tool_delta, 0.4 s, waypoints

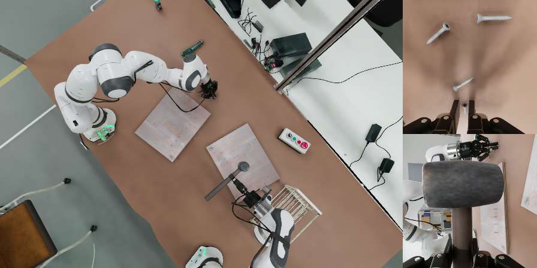R 151 1104 -95, -64 26 72, 19 97 -18, 27. L 79 1342 387, 38 87 -31, 63 0 77, 15. Camera 1357, 0 99 11, 100 0 0

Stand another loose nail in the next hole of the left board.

R500500500500500500473 L498500502500500500485
